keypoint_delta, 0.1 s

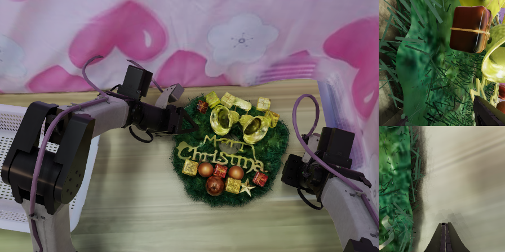R 257 803 191, -3 95 32, 94 13 -31, 0. L -5 808 306, 80 60 -3, 58 -79 -22, 49. Camera 839, 0 93 36, 100 0 0

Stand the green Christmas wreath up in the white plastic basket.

L506510494500490490512488485
